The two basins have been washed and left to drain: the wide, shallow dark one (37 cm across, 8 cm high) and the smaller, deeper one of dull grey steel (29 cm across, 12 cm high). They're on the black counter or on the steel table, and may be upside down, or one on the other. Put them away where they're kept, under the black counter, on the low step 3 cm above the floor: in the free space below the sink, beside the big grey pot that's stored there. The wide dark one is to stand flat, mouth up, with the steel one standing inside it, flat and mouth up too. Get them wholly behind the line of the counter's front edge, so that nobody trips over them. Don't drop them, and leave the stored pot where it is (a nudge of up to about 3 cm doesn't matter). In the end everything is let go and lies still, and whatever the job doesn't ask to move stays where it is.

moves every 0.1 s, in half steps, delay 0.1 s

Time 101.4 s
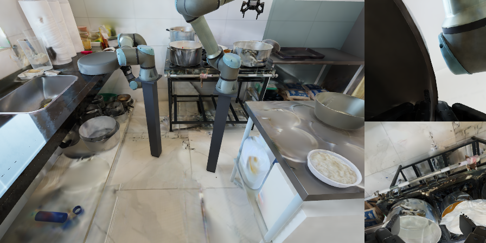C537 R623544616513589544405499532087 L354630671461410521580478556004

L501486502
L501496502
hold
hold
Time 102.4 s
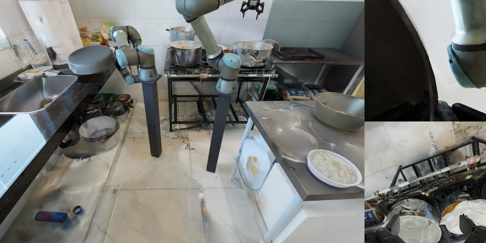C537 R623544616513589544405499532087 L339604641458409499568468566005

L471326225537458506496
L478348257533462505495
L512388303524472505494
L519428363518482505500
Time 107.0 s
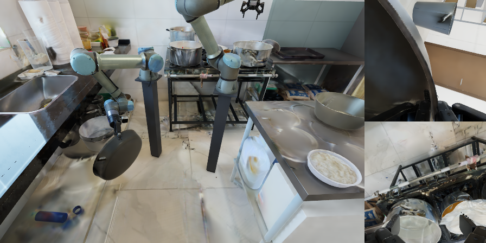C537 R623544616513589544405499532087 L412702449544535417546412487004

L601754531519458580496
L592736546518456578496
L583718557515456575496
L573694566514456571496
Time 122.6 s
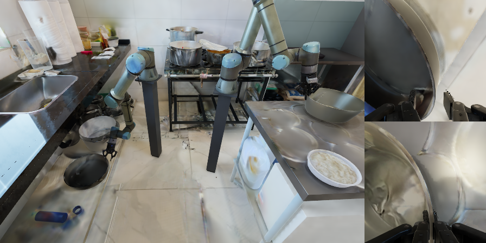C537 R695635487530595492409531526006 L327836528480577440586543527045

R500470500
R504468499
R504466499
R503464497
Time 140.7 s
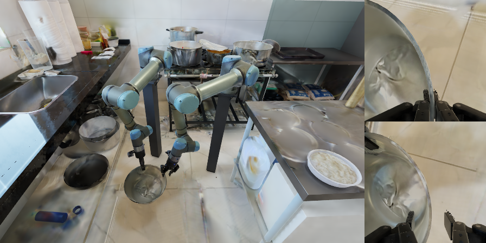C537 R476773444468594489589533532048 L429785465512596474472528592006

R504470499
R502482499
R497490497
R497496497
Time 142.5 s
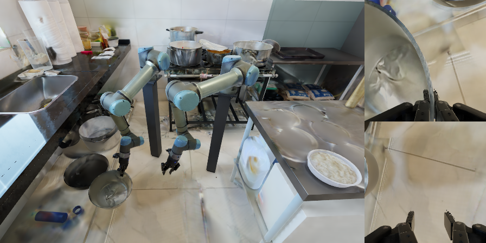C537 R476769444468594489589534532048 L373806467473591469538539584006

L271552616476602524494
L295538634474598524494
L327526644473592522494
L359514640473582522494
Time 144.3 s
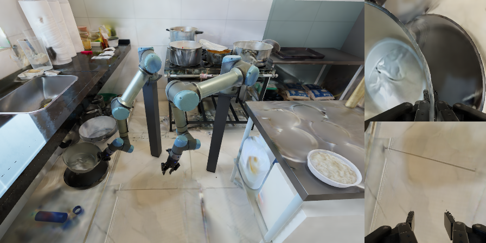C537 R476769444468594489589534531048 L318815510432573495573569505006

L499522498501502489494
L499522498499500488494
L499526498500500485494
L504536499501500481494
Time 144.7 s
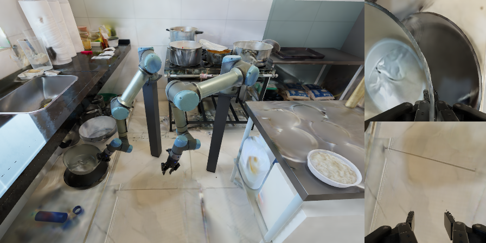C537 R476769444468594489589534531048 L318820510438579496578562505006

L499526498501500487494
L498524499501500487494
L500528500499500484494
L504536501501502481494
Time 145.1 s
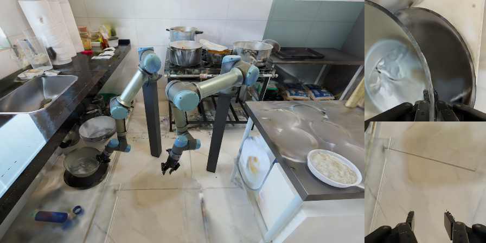C537 R476769444468594489589534531048 L318825509446584496584554506006

L498534499501502481494
L499526498500502485494
L506530500501500483494
L502528499500500485494
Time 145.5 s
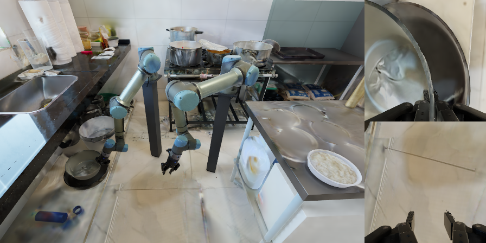C537 R476769444468594489589534531048 L318831509455589497589545505006

L499534498501500483494
L504536501501500481494
L509532502501500483494
L507518502500500492532
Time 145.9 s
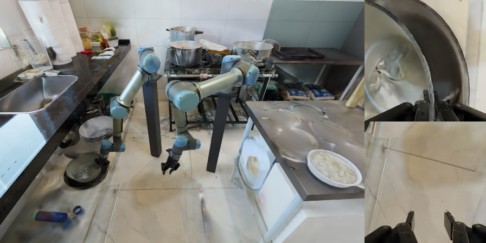C537 R476769444468594489589534531048 L317836508465594498593535505006

L507508502499500498532
L505504503499500498531
L509506504501500498519
L507506502501500498506
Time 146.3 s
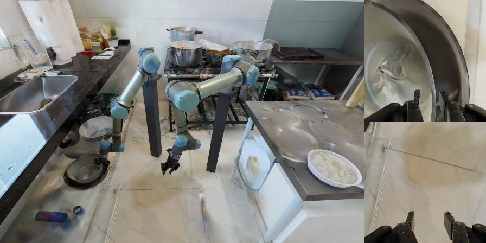C537 R476769444468594489589534531048 L318837509466594497594535505038

L504504501
L507504502
L507504502
hold
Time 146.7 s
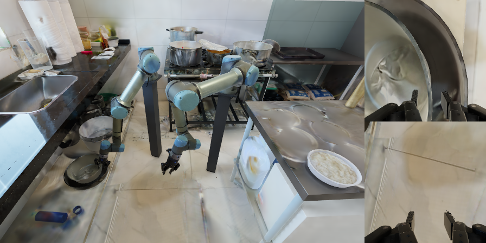C537 R476769444468594489589534531048 L319837509466594498594534506038

L496498499
hold
hold
L502488499498500507500
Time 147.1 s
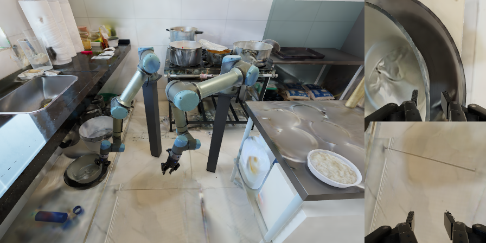C537 R476769444468594489589534531048 L318837509466594498594534506038

L504476499498500513500
L508468500499500517500
L506466498499500519500
L508468500499500519500
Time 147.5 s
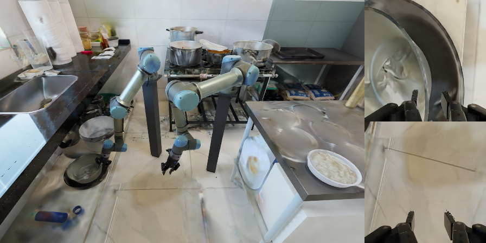C537 R476769444468594489589534531048 L320832509458591497590543505038

L504478499499500513500
L508480500501500510500
L508476500499500513500
L508468500499500517500
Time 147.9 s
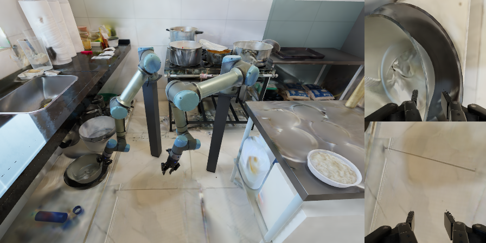C537 R476769444468594489589534531048 L321828509450586497586550505038

L508468500499500517500
L511480501499500513500
L515480500499500511540
L517480501499500511540
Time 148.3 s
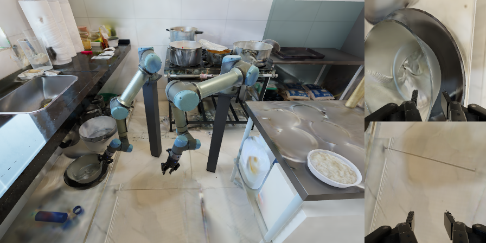C537 R476769444468594489589534531048 L322823509442581496581558504039

L519474501499500513540
L515470500500500515534
L519472501499500513521
L520478503501500510508
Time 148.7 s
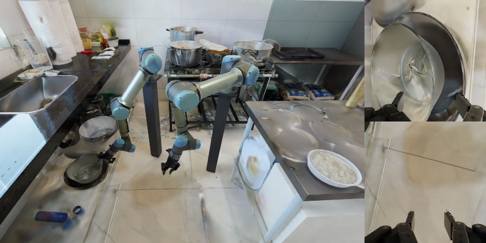C537 R476769444468594489589534531048 L325818509435576496576565504087

L511488501500500506500
L504496501
hold
hold
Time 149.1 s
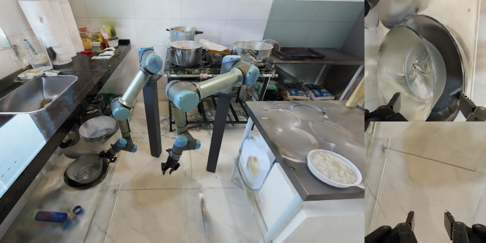C537 R476769444468594489589534531048 L327816509433574496574567504087

hold
hold
hold
hold
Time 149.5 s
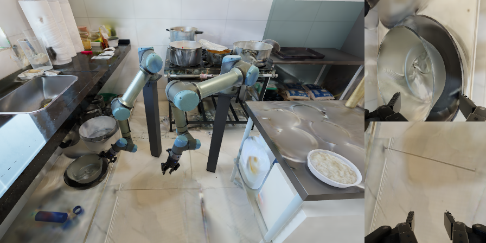C537 R476769444468594489589534531048 L327817509433574496574567504087

hold
hold
hold
hold
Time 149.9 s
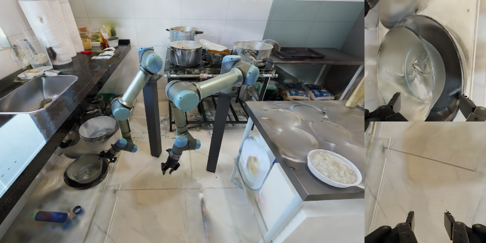C537 R476769444468594489589534531048 L327817509433574496574567504087

hold
hold
hold
hold
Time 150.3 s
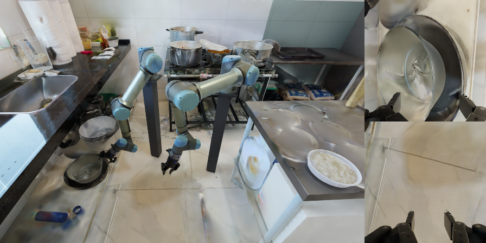C537 R476769444468594489589534531048 L327817509433574496574567504087

done
